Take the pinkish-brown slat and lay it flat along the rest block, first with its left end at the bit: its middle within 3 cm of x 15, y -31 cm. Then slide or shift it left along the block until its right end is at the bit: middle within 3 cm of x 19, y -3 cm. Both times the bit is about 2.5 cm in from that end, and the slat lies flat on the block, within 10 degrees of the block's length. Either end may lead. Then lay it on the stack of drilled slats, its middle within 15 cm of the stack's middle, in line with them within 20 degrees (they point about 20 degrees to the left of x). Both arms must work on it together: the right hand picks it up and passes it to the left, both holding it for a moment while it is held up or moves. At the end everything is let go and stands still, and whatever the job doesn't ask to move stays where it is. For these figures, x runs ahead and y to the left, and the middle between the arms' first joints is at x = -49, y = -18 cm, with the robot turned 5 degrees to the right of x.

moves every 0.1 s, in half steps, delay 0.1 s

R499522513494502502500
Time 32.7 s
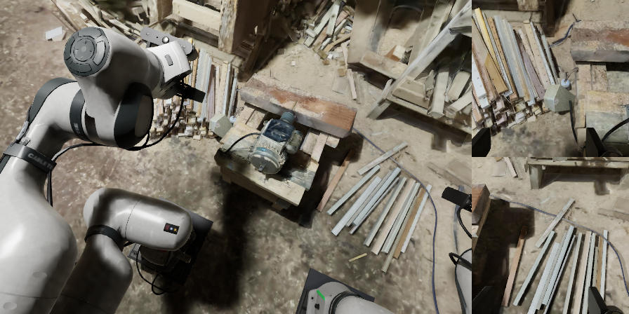C571 R630643275520588544591499459089e557597143 L462646349517589543592501461089e423596204

R496546527491502506500
R495568541488504507493
R494580554485506510493
R493586563485506510495
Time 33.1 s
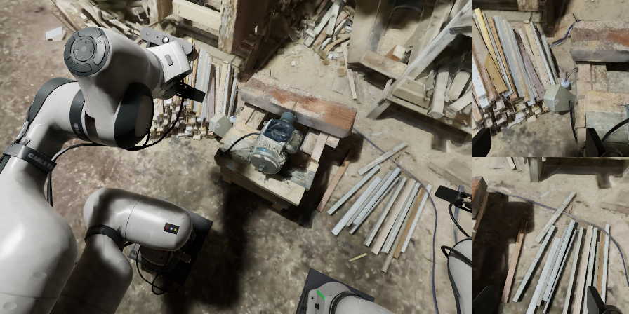C571 R630649277519590540591499459084e559593146 L462646349517589543592501461089e423596204

R495564553488504509500
R495564553488506509500
R494562556488506509500
R493566563487506511500
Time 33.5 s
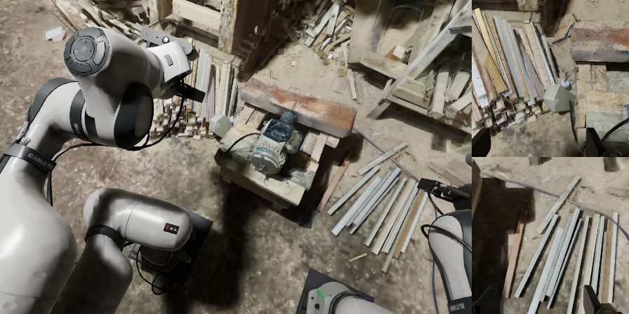C571 R629661283516593532590499457082e564584156 L462646349517589543592501461089e423596204

R494550556488506509500
R498556559488506509492
R497560563487508510492
R496570566487508511494
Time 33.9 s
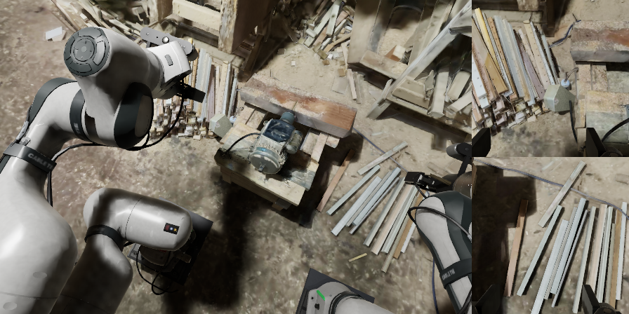C571 R628671288513596525590499456077e569576168 L462646349517589543592501461089e423596204

R497554557489506511500
R498560561488506509495
R497562563488506509495
R495572569487508510500
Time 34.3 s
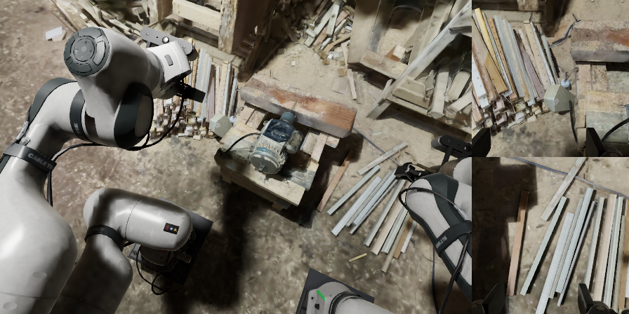C571 R627681294509598518589500454071e575571182 L462646349517589543592501461089e423596204

R496558560488508509500
R496562562488508509500
R496566566488508509500
R495574569487508511500
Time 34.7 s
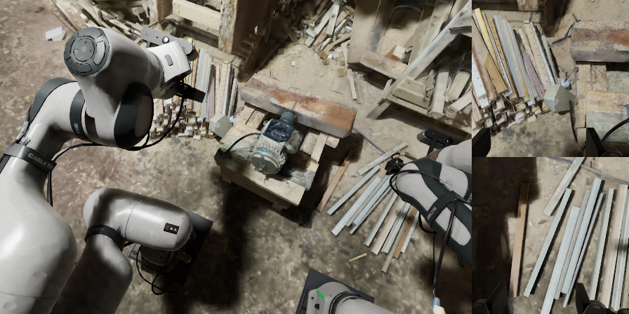C571 R626691300506599511588500453068e581568197 L462646349517589543592501461089e423596204

R496560560490506508500
R497564563488506509492
R496568566488508509492
R493574569487508510494
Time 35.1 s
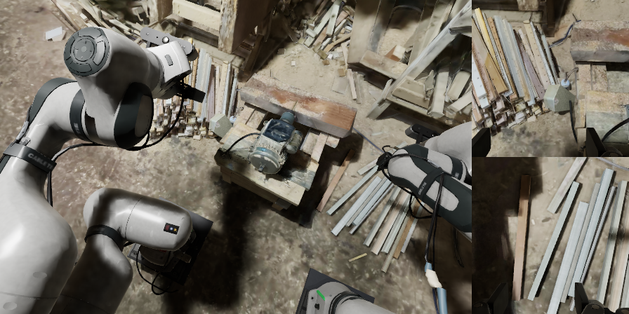C571 R625701306502600504587500451063e586569211 L462646349517589543592501461089e423596204

R495560558490508508500
R496564560488508509496
R494566561487508510500
R493574565485508510500
